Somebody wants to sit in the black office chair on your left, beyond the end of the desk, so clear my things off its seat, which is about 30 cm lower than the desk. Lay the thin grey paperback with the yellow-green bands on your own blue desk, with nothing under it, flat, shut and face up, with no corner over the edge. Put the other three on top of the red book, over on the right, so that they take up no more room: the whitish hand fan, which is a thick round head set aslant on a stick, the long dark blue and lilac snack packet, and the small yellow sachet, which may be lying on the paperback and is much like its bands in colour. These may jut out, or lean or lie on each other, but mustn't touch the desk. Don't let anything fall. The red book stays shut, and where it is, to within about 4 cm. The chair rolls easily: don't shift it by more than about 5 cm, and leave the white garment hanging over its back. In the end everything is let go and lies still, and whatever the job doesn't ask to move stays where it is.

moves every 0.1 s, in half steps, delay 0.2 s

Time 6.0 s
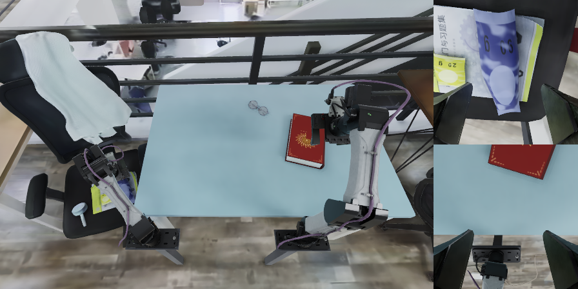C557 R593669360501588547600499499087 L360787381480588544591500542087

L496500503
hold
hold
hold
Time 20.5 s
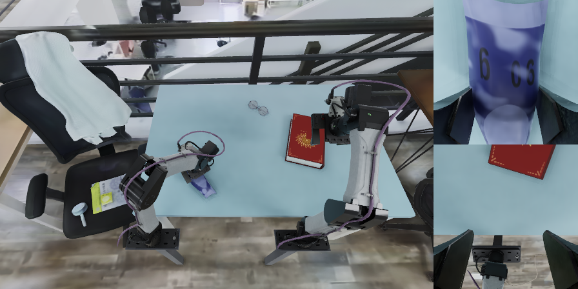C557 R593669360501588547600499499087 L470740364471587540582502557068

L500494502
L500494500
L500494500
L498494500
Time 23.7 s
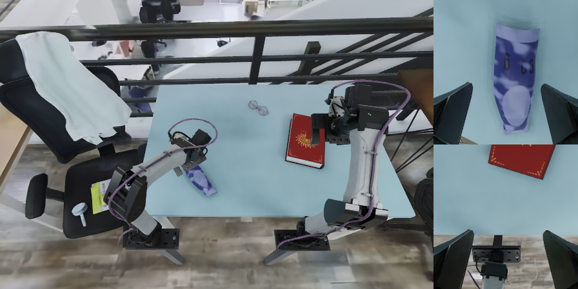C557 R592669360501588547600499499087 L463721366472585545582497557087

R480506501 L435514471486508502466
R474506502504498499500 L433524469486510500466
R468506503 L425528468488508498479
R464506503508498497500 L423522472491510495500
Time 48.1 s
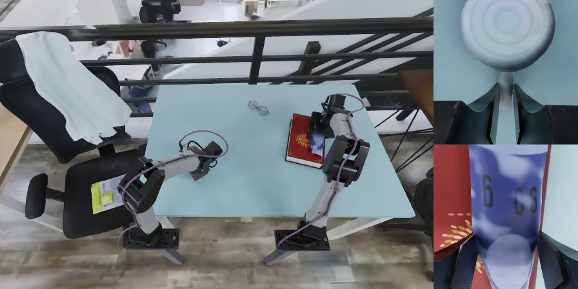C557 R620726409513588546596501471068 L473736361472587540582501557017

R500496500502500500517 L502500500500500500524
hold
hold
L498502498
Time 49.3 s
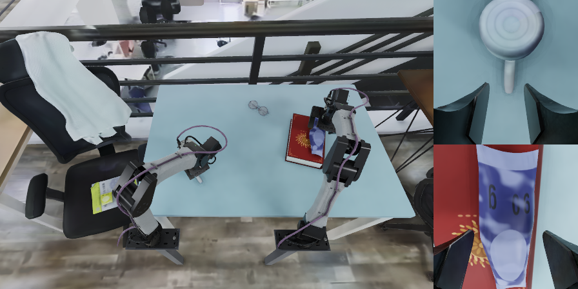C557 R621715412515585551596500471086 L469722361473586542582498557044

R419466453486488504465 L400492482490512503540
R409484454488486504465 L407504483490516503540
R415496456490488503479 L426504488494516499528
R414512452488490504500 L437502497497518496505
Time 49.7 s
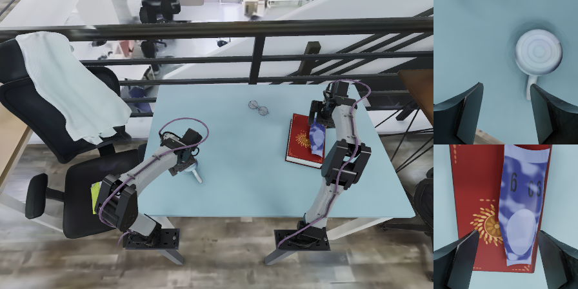C557 R612706409512585551597500477062 L454717361470586541581500558071

R417516455490490501500 L444500504503518493500
R422518461492490501500 L447500508505518493500
R421512467494490499500 L447498510505518493500
R424506474498492498500 L447498514507518493500
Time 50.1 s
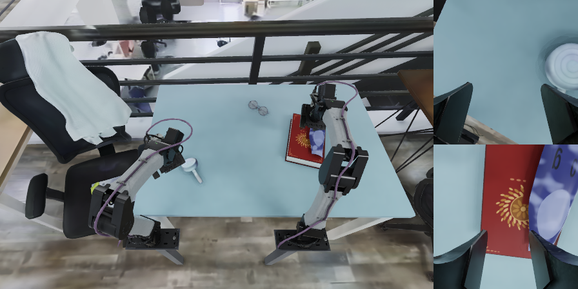C557 R598706403506587549599502486051 L441718359470588537582505556087

R430506476500494498500 L451500513507516493500
R428508474500492498500 L451500513507518493500
R428508474499492496500 L452498515509518495500
R432508477499494496500 L454496517511518494500
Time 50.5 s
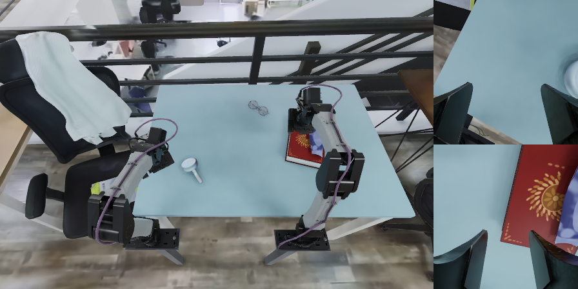C557 R582707398500588548600503495051 L429718360471589537584505554087

R430508476499494496500 L452496517511518494500
R430510474499494496500 L450496519511518494500
R434510473499494496500 L450496519511518494500
R430508474501494496500 L449496521512518496500
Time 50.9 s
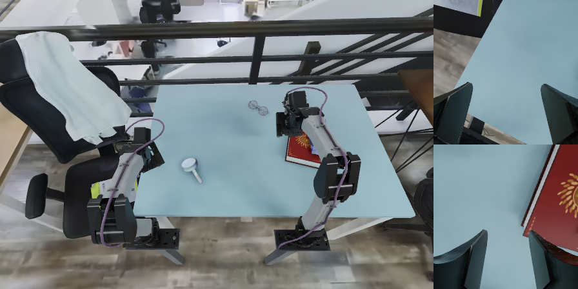C557 R569708395496588548600503503051 L418719360473589537585504553087

R430508476501494496500 L445498522512520496500
R434508477501494496500 L445498526512518496500
R432510477499494496500 L439502529512520496500
R432510475499494496500 L434500534514520498500
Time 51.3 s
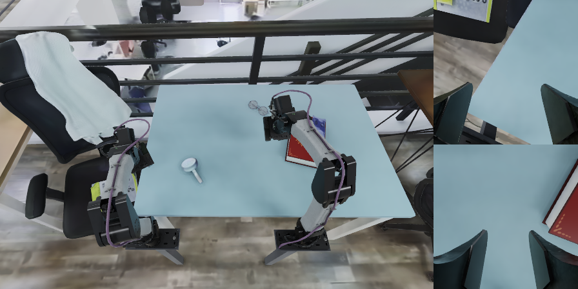C557 R555709391492587548599502512051 L408719359474589537586504552087

R434512475499496496500 L433494540516520500500
R436512477499496496500 L426492545518520499500
R438514478499496494500 L420496546518520501500
R436516479499494494500 L413504545518520501500
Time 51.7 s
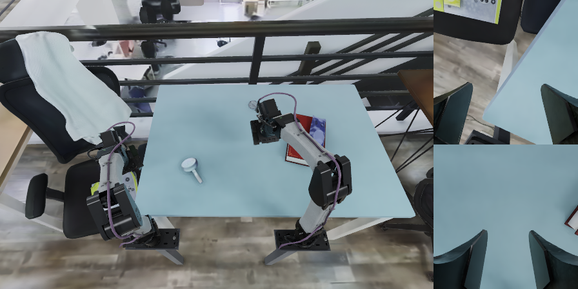C557 R542709387488587548598503519051 L397722359477591535587503549087

R456516488499498494500 L441500541518518501500
R456518490499498494500 L441504543519520503500
R451520493499498494500 L435508542519520503500
R438522493499496494500 L417518542519516503500
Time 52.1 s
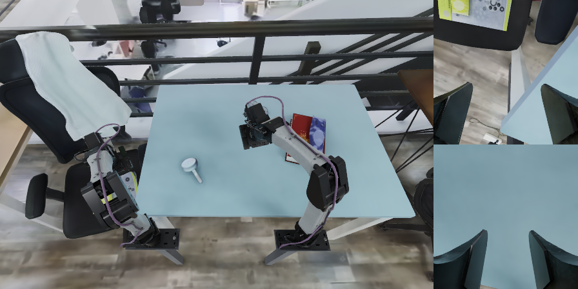C557 R532708382485587547597503525051 L386725360480591536589502546087

R445522496499498494500 L431512538519514503500
R445522498499498494500 L437518539519516505500
R445522498499498492500 L435522542521518507500
R435520495499496492500 L423534541519516505500
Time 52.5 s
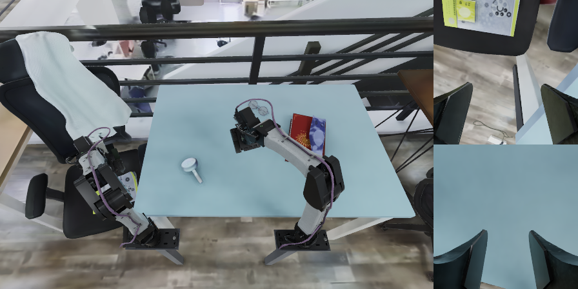C557 R523709379482587546595503531051 L376731360482591536590501544087

R447522495499496492500 L435526538519514505500
R450526491497496492500 L439528537519514507500
R448528491497498490500 L439534539519514507500
R436528489497496490500 L431546538519514507500
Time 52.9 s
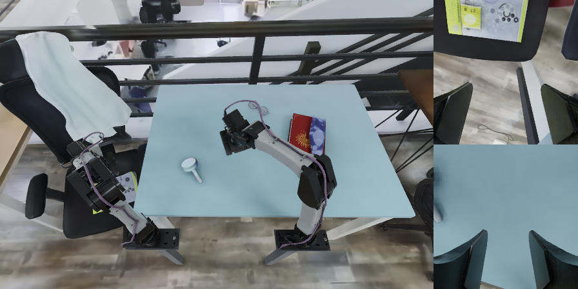C557 R512709377479586546593504536051 L368739361483591537591500542087

R450530487497496490500 L442534534519512507500
R455532484494496489500 L446536532519512507500
R453532484494496489500 L445540536519512507500
R439532484496494486500 L438556535519512507500
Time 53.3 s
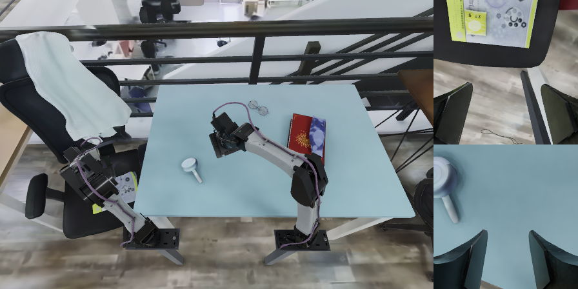C557 R502709374475585546591504542051 L361748361484591538592499540087

R457536482494496485500 L452542531517510506500
R460538477494496485500 L454540529517510508500
R465538479494498483500 L446540534520512509500
R455538480494496485500 L438552535520510509500
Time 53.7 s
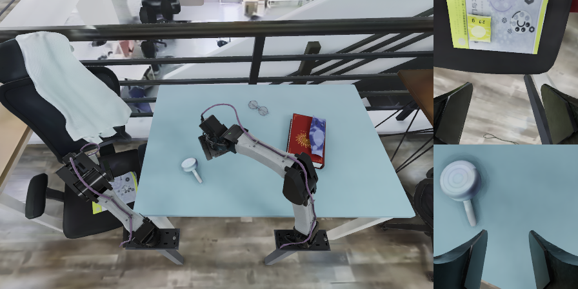C557 R491709372471584545588505548051 L356758361486591538592499539087

R450540477494494485500 L439566529517510506500
R454544474494494483500 L439568527517510506500
R460544477494496483500 L441560529517512508500
R469544482494498483500 L441556529517512508500
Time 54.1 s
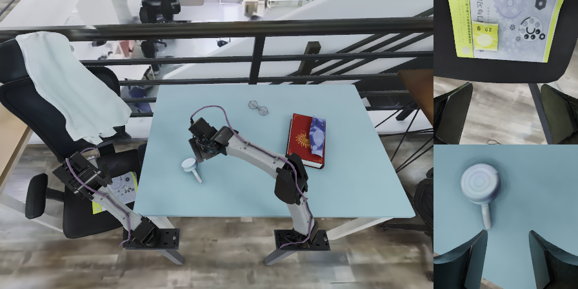C557 R480709370468584544585505552051 L348769362486591539593498538087

R479544483494498483500 L447550528517512508500
R486544486493500481500 L451544527517510506500
R492544487493500481500 L461536524515510506500
R499544490494502483500 L471522522515508504500
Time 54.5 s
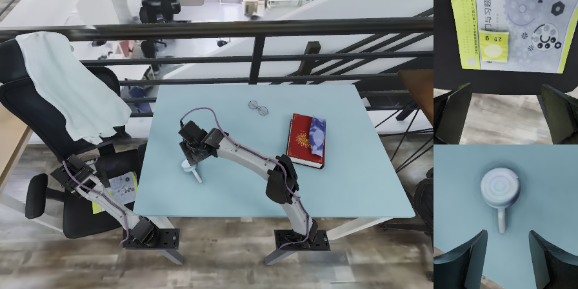C557 R473709368466584543583505556051 L342780363486590540593499536087

R507546489493502481500 L475518522515508504500
R507546491495502482500 L477516521515508504500
R505544493495502482500 L477518519515508504500
R505546491495502482500 L480518517514508502500
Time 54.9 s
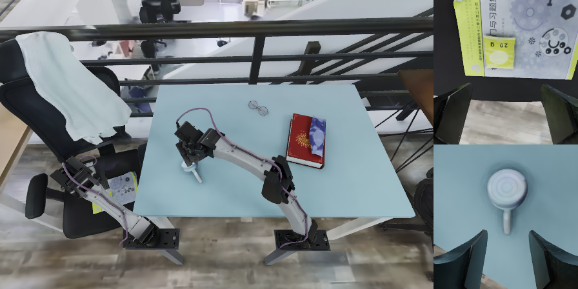C557 R471709367466584542582505557051 L338784364485590541594499535087

R503546493495502482500 L482516517512508502500
R505546493495504482500 L482516519512508502500
R507546495495504482500 L482514519512506502500
R509544495495504482500 L486514516512506502500
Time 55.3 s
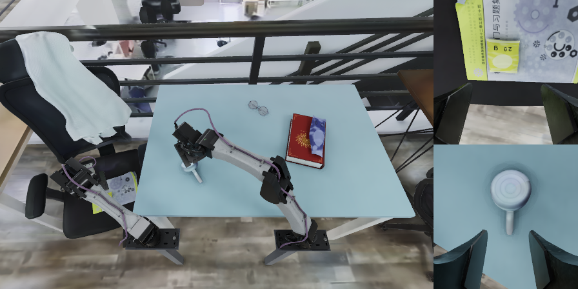C557 R469709367465584542582505557051 L337786364486590541594500534087

R512544496495504482500 L490508514512506502500
R514544496495504482500 L492504513512506502500
R514544496495504482500 L490502516514506502500
R514546496495504482500 L492502515514506502500
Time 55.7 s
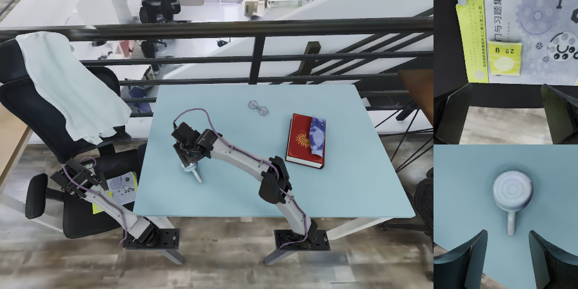C557 R468709366465584541582505558051 L336788364486590541594500534087

R513540494496504484500 L492502515514506502500
R511526494497502490500 L494502513510506503500
R506508499 L497500510508504501500
L501500508
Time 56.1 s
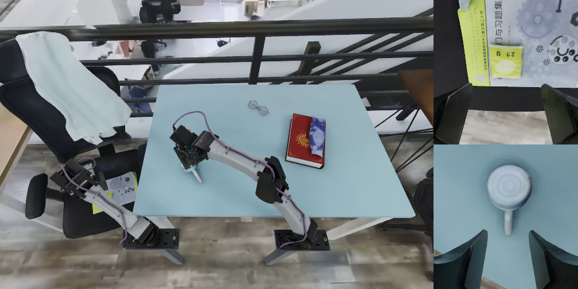C557 R470715366471587540582501557051 L335788365485589544594499533087

hold
hold
L504502497
L503502495
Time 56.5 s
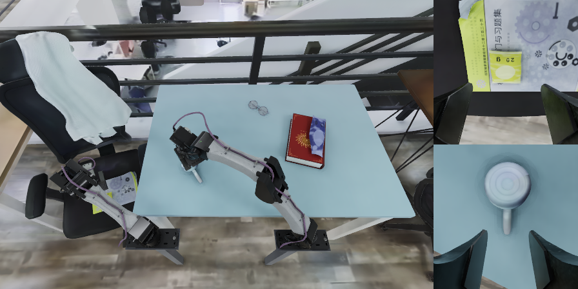C557 R470715366473587540583500556051 L335788366486587547595499531087

L501502496
L503502495
L503502495
L503502495
L503502495
L503502495
L503504495
L502502498
L504502497
L504502497
L502502498
L504502497
L504502497
R501504496 L503516495
R501510496 L503528493
R505524491 L503548492
R501522492 L497558492
R498524488505502507500 L491566493
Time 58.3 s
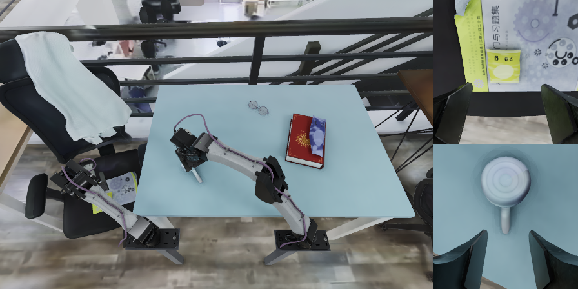C557 R472720365476589538583498556051 L336792365488588546595497531087

R492514489508502513500 L484568498503502508500
R485512492510502517500 L475556506504502512500
R481512497510502517500 L466538515506502513500
R478502505510502517500 L460516520508502515500
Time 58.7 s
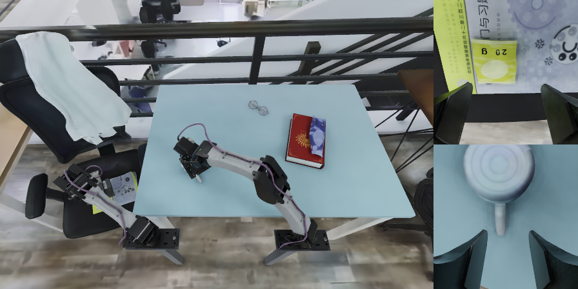C557 R475730361480591536583497556051 L340804361491589544594494532087

R475498512510502517500 L457506522508502515500
R475494512510502515500 L460504520506502513500
R477494511510500513500 L466506519506502511500
R481492511510500511500 L472504516505502509500
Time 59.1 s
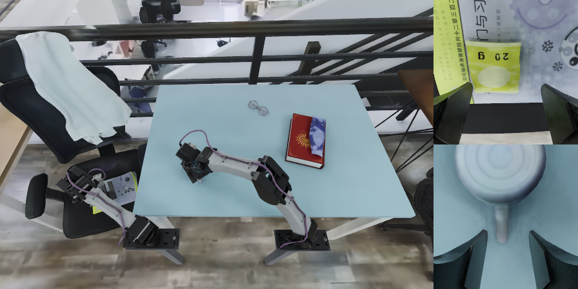C557 R475736360478591536583498556051 L339810361490589544595495532087

R483494508507500509500 L474502514505502509500
R485496508507500509500 L472498516505502509500
R487500508507500507500 L470498516505502509500
R489504508505500505500 L470498516505502509500
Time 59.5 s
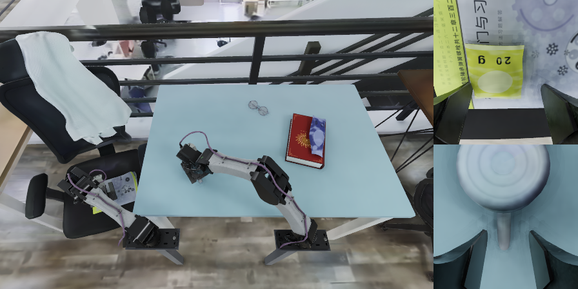C557 R474738361475589538583499556051 L339813361489589545595495532087

R489504508505500505500 L472500516505502509500
R489502508505500505500 L474498514503502508500
R491504505505500503500 L474496514503502508500
R493502505 L478496513503500508500
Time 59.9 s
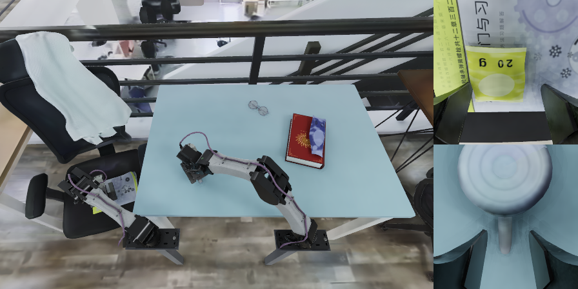C557 R474739361474589539583500556051 L339814361489589545595496531087

R493502505 L481496511503500506500
R495502505 L481496511503500506500
R495502505 L483494510503500506500
R494502503 L487494508
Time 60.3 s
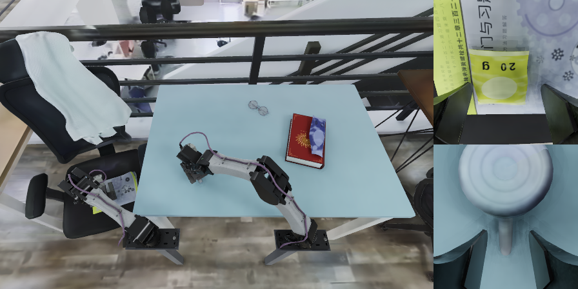C557 R473739362474588539583500556051 L337814362488588545595497531087

R496502503 L491496505
L492496503
L494496503
R500504498
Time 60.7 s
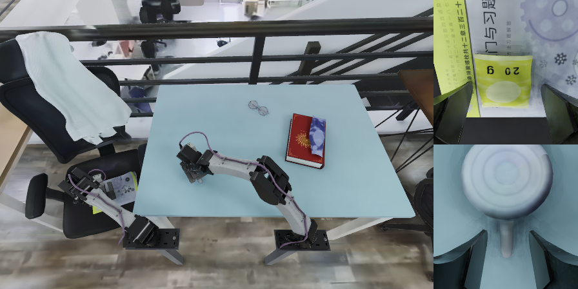C557 R472739362473587540583500556051 L336814363486588546595498531087

R502504498
R502504498
R502504500
R502504500
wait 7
R502502500500500500460 L500500500500500500460
R500502500500500500460 L500500498500500500460
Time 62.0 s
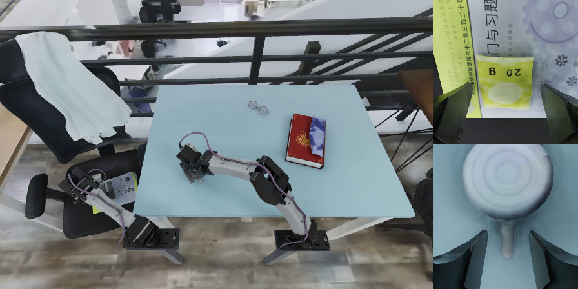C557 R472739362473587540583500556051 L336814363486587547595498531087

R500502500500500500463 L500500500500500500460
R498498500500500500484 L500500500500500500460
R498498500500500500484 L500500500500500500460
R498498500500500500484 L500500500500500500460
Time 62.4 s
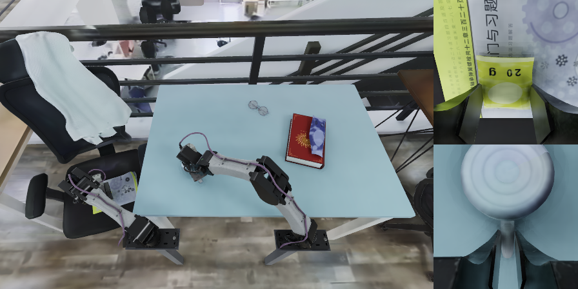C557 R473739362473588540583500556016 L336814363486587546595498531057

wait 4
R507488503500502500490 L500476500
R513478504500504500490 L500454500
R523466507500506500490 L504426499
R531452508500508500490 L502398502
R535444507500508500490 L491382507
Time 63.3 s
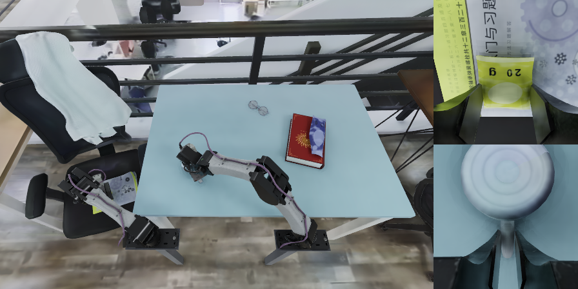C557 R473739362473588540583500556016 L338813362487588546595497531056

R554422511500512500490 L499366510
R569402516500516502490 L519362505
R575392520503518504490 L540374498497498496490
R574390520505518505490 L544384498497496496490
